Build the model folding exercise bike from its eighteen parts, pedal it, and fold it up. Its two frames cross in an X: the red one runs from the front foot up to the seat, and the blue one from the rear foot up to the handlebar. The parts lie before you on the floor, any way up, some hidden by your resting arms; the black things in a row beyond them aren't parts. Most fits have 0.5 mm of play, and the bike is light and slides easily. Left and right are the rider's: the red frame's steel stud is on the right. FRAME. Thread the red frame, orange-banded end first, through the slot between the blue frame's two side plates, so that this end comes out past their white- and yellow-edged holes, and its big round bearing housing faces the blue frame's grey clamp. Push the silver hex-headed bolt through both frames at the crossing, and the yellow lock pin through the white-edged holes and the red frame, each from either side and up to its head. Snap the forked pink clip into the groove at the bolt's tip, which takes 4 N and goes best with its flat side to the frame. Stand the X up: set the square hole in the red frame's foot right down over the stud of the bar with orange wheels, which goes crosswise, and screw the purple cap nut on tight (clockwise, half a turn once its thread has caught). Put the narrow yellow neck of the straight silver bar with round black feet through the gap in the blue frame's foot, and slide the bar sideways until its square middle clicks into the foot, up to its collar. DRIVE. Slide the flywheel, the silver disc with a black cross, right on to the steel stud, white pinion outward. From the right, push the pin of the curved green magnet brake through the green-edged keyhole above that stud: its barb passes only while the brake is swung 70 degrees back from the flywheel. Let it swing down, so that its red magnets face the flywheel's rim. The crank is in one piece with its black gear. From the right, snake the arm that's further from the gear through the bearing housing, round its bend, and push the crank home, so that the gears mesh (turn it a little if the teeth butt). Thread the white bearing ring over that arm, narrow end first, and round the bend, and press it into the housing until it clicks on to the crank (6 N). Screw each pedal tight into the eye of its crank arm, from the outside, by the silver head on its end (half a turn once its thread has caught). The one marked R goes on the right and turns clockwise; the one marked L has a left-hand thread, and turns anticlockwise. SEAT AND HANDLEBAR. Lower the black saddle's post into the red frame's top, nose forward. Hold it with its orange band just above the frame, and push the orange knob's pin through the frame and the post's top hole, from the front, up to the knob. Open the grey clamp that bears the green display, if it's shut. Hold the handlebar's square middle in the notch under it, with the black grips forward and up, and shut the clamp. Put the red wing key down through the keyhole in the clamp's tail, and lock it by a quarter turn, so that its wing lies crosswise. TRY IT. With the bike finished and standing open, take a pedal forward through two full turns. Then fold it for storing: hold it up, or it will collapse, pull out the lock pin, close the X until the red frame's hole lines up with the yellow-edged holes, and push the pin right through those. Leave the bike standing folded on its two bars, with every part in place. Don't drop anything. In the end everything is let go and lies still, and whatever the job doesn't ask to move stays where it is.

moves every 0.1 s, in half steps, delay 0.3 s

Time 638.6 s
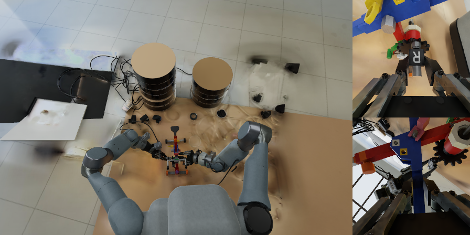C566 R497825328412540525505561421018e589709323 L485843323573560468505449414025e405729292

L504498469
L504500472
L504500479
L504502479
L503504478
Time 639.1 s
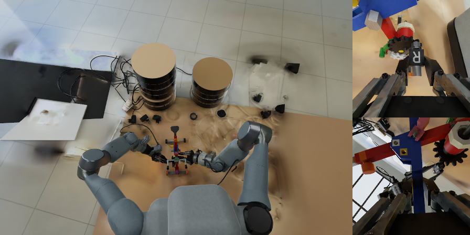C566 R497825328412540525505561421018e589709323 L485843318573560468505449414025e402728290

L503504478
L503504480
L502504483
L503502488
L503500490
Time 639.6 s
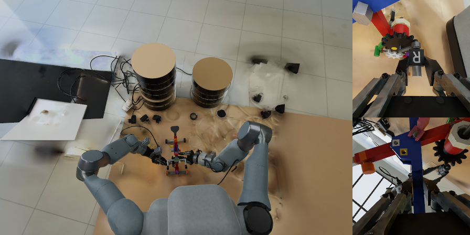C566 R497825328412540525505561421018e589709323 L485844315573560468505449414025e401728289

L501498492
L502498493
L502498493
L502498493
L502498493
L502498493
L502498493
L502498493
L501498494
L502498496
L502498496
L502498496
L502498496
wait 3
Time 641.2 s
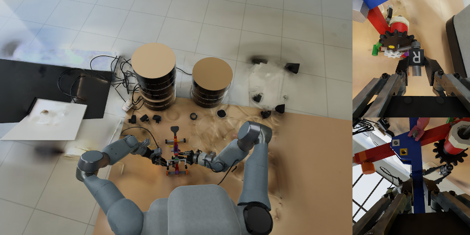C566 R497825328412540525505561421018e589709323 L485844314573560468504449414025e401728289

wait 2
L502502493
L503506488
L504512485
L502516483
L504522485
R501500504 L502524486
R501500504 L503528490
R501500504 L501530494
